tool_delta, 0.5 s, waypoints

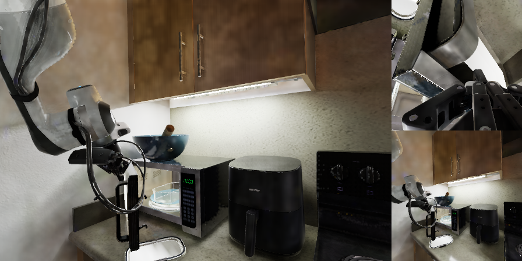R -280 167 705, 12 86 50, -98 2 21, 0. Camera 425, 0 0 100, 100 2 0

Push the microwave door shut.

R464436521508497517501
